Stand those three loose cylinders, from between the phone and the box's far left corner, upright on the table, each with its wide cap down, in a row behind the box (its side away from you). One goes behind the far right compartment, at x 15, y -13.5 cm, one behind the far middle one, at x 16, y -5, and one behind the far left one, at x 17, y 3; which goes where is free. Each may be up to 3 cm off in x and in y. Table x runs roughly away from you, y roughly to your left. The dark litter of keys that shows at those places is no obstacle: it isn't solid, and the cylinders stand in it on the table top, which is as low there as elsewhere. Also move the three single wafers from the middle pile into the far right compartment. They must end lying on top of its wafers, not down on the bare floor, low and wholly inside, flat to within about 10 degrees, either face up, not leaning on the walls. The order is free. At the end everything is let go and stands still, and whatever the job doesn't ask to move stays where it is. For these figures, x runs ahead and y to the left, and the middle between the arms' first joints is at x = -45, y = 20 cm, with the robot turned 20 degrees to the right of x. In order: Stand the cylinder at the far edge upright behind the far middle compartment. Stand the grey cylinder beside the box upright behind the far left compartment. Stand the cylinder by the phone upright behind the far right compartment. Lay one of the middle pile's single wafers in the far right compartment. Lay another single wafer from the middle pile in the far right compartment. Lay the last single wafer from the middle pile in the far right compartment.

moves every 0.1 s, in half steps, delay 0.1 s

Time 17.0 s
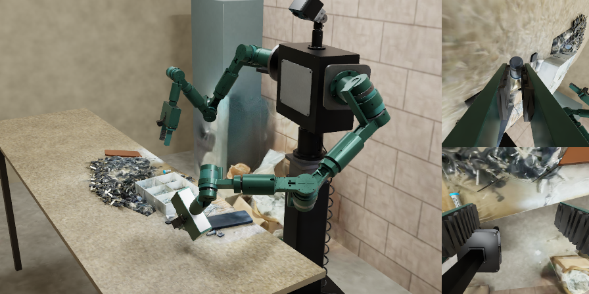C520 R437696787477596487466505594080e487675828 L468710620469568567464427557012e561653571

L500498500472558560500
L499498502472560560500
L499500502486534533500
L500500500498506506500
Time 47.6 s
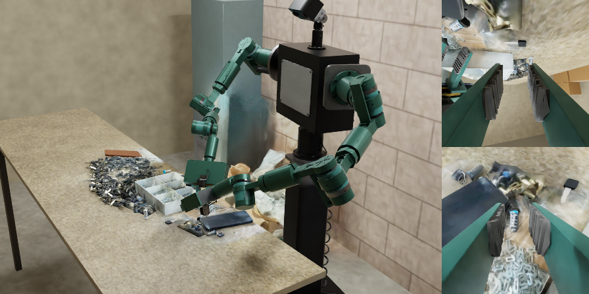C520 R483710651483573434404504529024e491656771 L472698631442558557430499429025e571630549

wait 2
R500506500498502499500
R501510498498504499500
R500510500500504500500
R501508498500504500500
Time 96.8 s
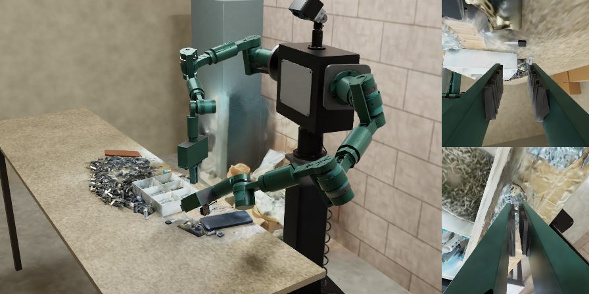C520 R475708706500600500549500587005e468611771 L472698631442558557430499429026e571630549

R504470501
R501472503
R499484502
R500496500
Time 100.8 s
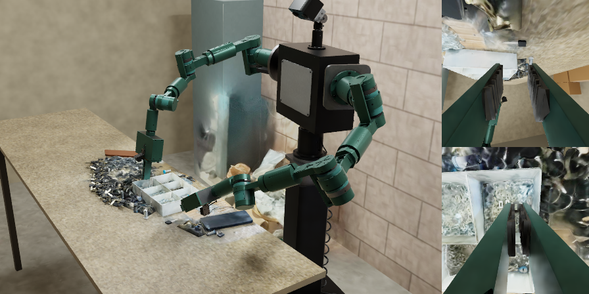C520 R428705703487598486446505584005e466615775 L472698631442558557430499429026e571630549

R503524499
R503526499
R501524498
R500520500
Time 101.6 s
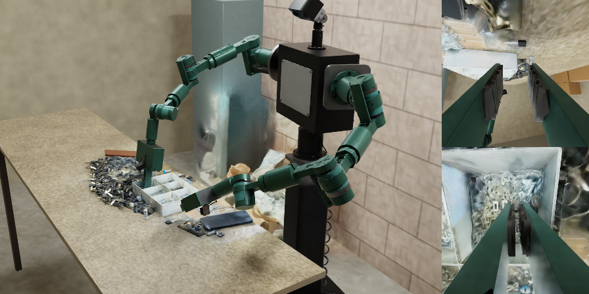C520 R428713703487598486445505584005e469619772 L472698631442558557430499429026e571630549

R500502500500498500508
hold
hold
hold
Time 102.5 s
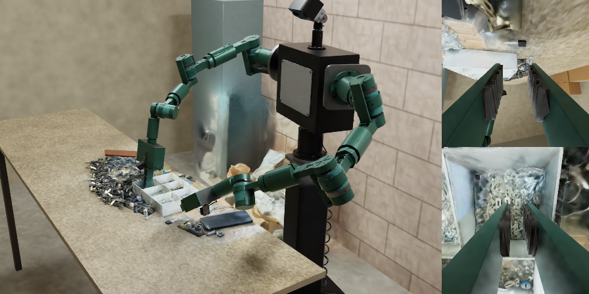C520 R429711703488598485444505583013e468618774 L472698631442558557430499429026e571630549

R502472505
R502470505
R500472504
R500472504
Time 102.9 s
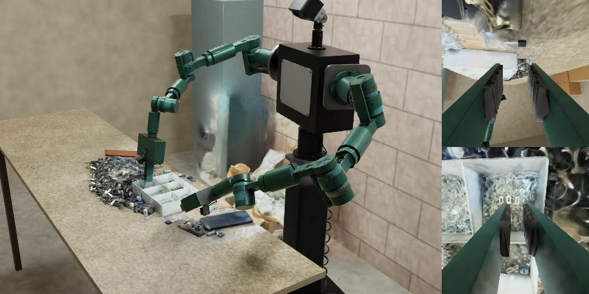C520 R429706704488598485444505583013e465615777 L472698631442558557430499429026e571630549

R501482503
R499492502
hold
hold
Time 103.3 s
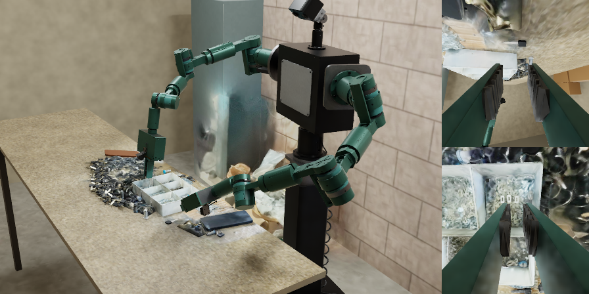C520 R430703704488598485444505583013e464613778 L472698631442558557430499429026e571630549

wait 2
R502498501e499498502
R503492503499500502500e491494512
R510484508498500506500e484486526
R517478517498500506500e477480540
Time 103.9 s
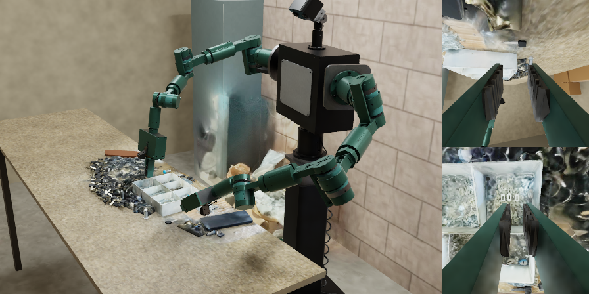C520 R431702705487598485445505583013e463612780 L472698631442558557430499429026e571630549

R523478530499498504500e473476550
R533480542e472472558
R546484555e473468562
R556490563e476468566
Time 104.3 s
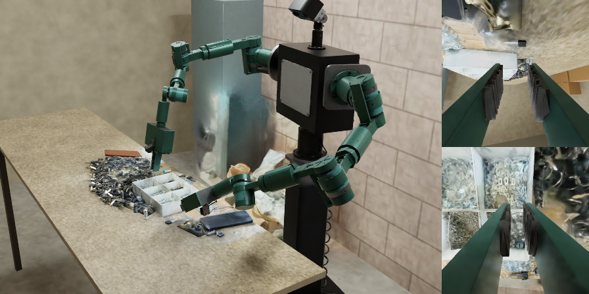C520 R438697712485598484444504583013e458607790 L472698631442558557430499429026e571630549

R559494571e480470565
R560498573501500498500e484474560
R556500568502500494500e488478549
R544500555e493484536
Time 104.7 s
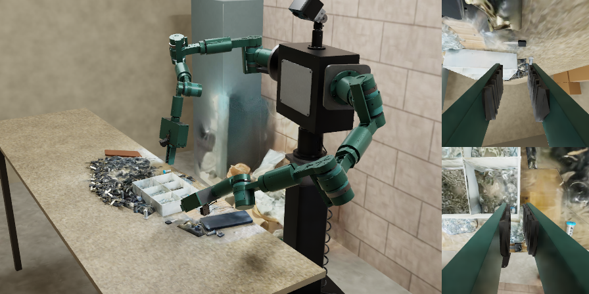C520 R452697727486598485444505583013e454601803 L472698631442558557430499429026e571630549

R526498533503500499500e496490522
R510498514e500496506
hold
hold
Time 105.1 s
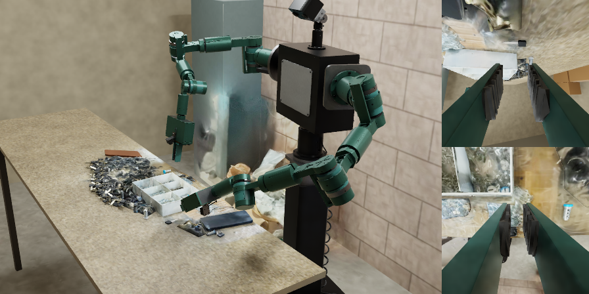C520 R455696731487598486444505583013e453600807 L472698631442558557430499429026e571630549

hold
hold
hold
hold
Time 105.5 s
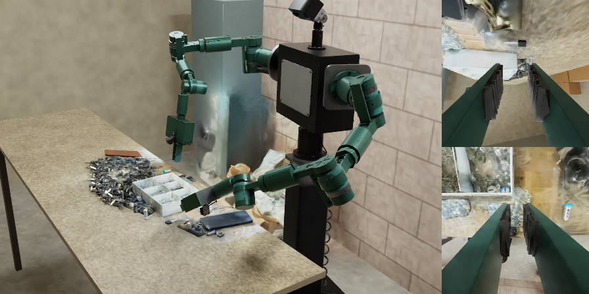C520 R455696731487598486444505583013e453600807 L472698631442558557430499429026e571630549

hold
hold
hold
hold
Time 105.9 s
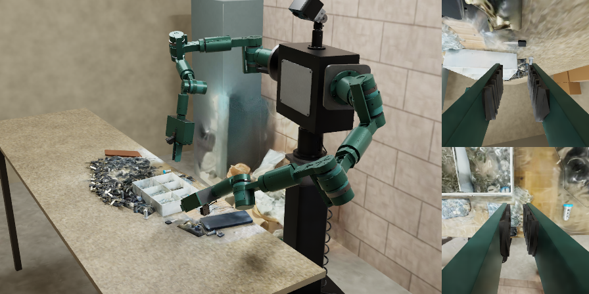C520 R455696731487598486444505583013e453600807 L472698631442558557430499429026e571630549

hold
hold
hold
hold
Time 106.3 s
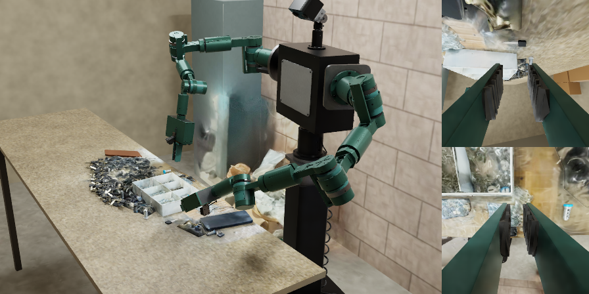C520 R455696731487598486444505583013e453600807 L472698631442558557430499429026e571630549

done
